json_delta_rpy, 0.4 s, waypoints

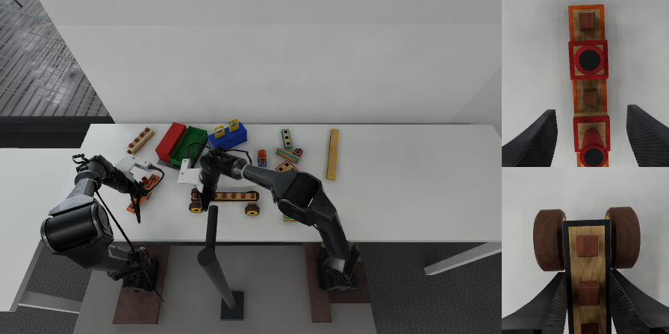R 229 112 88, 0 24 -97, 100 -1 0, 31. L 256 356 77, 23 -11 -97, -39 -92 1, 51. Camera -175 -37 889, 54 0 -84, 0 -100 0

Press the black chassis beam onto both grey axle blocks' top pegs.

{"right": {"position": {"x": 1.3, "y": 2.5, "z": -11.6}, "rotation": {"roll": 0.0, "pitch": 0.2, "yaw": 0.0}, "grip": 0.00}, "left": {"position": {"x": 0.2, "y": -0.2, "z": 0.3}, "rotation": {"roll": 0.1, "pitch": -0.2, "yaw": 0.1}}}
